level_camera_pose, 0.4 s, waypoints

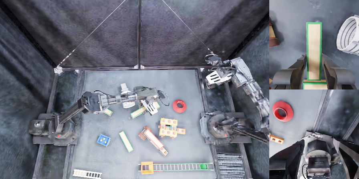R 413 822 381, 0 100 0, 94 0 35, 54. L 30 1003 295, -23 96 -13, -51 -1 86, 31. Camera 1056, -2 92 40, 100 2 0
R603705345500600500594500535054 L507751324477596487449499586031

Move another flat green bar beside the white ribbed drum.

R603705345500600500594500535056 L508757324478597487449500586000
